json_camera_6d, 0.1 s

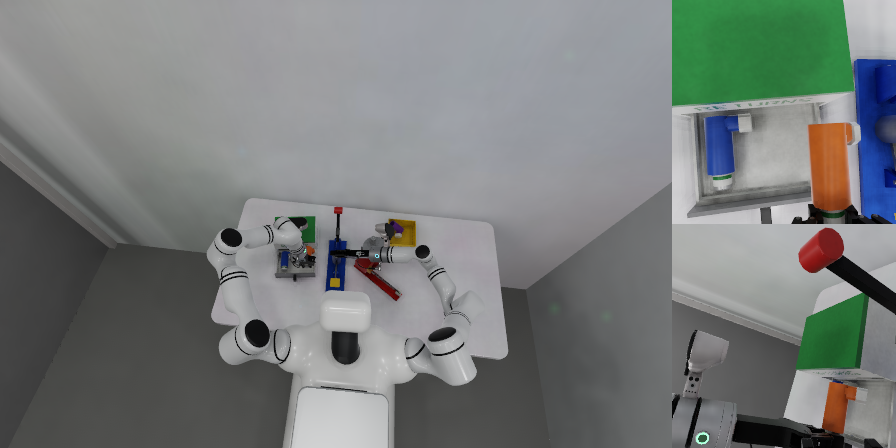R 4 113 1305, -88 4 46, 46 23 86, 45. L -115 162 1374, 12 45 89, 99 -2 -12, 21. Camera 1379, 0 -51 -86
{"right": {"position": [0.004, 0.113, 1.305], "rotation": [0.075, -0.973, 0.217, 0.460, 0.227, 0.858], "gripper": 0.045}, "left": {"position": [-0.115, 0.162, 1.374], "rotation": [0.032, -0.893, 0.449, 0.992, -0.025, -0.120], "gripper": 0.021}}

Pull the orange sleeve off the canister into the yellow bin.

{"right": {"position": [0.005, 0.113, 1.305], "rotation": [0.075, -0.973, 0.219, 0.460, 0.229, 0.858], "gripper": 0.046}, "left": {"position": [-0.104, 0.156, 1.361], "rotation": [0.049, -0.917, 0.396, 0.979, -0.034, -0.200], "gripper": 0.009}}
